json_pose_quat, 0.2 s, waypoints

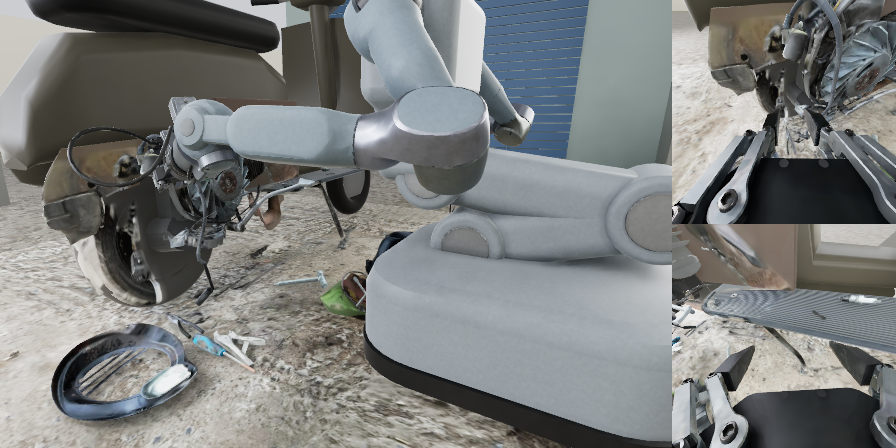R 414 -456 371, 76 31 -58, 36 -93 -2, 101. L 417 375 405, 84 -33 -43, -34 -94 5, 34. Camera -317 909 551, 49 -83 -26, -86 -51 -1
{"right": {"position": [0.414, -0.456, 0.371], "rotation": [0.095, -0.874, -0.158, -0.449], "gripper": 0.101}, "left": {"position": [0.417, 0.375, 0.405], "rotation": [0.114, 0.834, -0.131, 0.523], "gripper": 0.034}}

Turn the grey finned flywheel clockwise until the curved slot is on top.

{"left": {"position": [0.416, 0.306, 0.416], "rotation": [0.145, 0.806, -0.097, 0.565], "gripper": 0.000}}
